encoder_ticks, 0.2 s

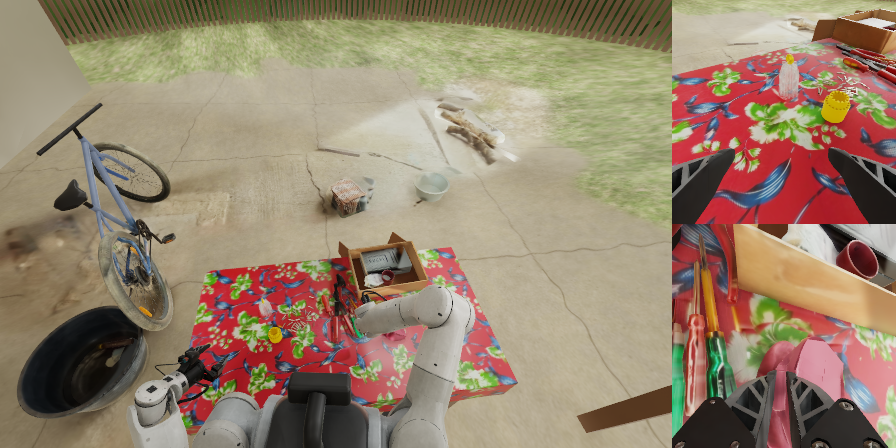R joints -151 70 116 -110 140 5 -44, 457 -177 62, 50 -17 -85, 31 -88 36, 9. L joints 130 -74 -151 -121 -9 30 -72, 256 407 129, 76 -32 -57, -38 -92 1, 82. Camera -87 -47 1186, 68 4 -73, 5 -100 -1
324,2846,3373,796,3643,2109,1548,9,3523,1203,332,666,1941,2387,1228,82

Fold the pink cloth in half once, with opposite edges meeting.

292,2868,3380,807,3648,2090,1530,0,3523,1203,332,666,1941,2387,1228,82
